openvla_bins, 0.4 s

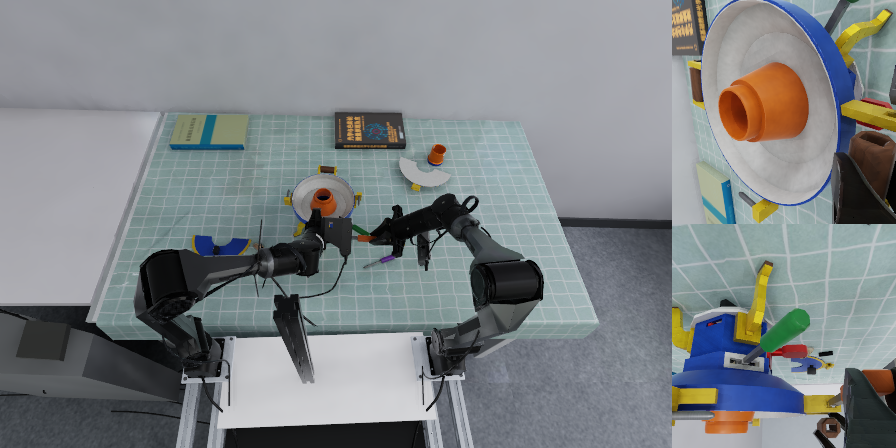R 106 38 946, -72 31 63, -9 85 -52, 16. L -46 18 934, 6 -23 97, -7 97 23, 19. Camera 968, 2 -52 -85

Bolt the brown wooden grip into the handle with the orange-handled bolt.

128 128 128 128 128 128 0 128 130 132 128 128 128 0
